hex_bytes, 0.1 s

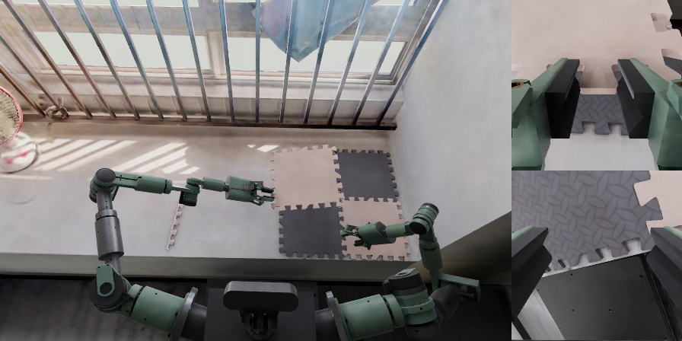R 374 1249 408, -43 89 18, 78 46 -43, 60. L 46 1185 578, 90 44 3, 1 3 -100, 25. Camera 1380, -1 86 51, 100 1 0

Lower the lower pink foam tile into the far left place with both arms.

8008008008008008003378AA78B8188267DC85FFFF
